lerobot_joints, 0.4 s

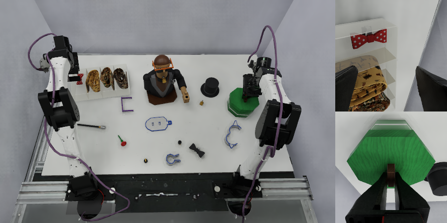R joints -13 109 88 -43 -3 -7, 420 -397 95, 43 -5 -90, 9 100 -1, 12. L joints 13 134 126 -50 -13 -87, 567 443 110, 44 34 -83, 85 14 51, 85. Camera -170 17 962, 50 -3 -87, -2 -100 3
{"right_j1.pos": -13.1, "right_j2.pos": 108.5, "right_j3.pos": 87.5, "right_j4.pos": -43.0, "right_j5.pos": -3.4, "right_j6.pos": -6.8, "right_grip.pos": 13, "left_j1.pos": 12.9, "left_j2.pos": 134.3, "left_j3.pos": 125.9, "left_j4.pos": -50.1, "left_j5.pos": -13.1, "left_j6.pos": -86.7, "left_grip.pos": 93}

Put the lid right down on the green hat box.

{"right_j1.pos": -13.2, "right_j2.pos": 107.1, "right_j3.pos": 83.8, "right_j4.pos": -38.1, "right_j5.pos": -3.8, "right_j6.pos": -6.8, "right_grip.pos": 0, "left_j1.pos": 12.9, "left_j2.pos": 134.3, "left_j3.pos": 125.9, "left_j4.pos": -50.1, "left_j5.pos": -13.1, "left_j6.pos": -86.7, "left_grip.pos": 94}
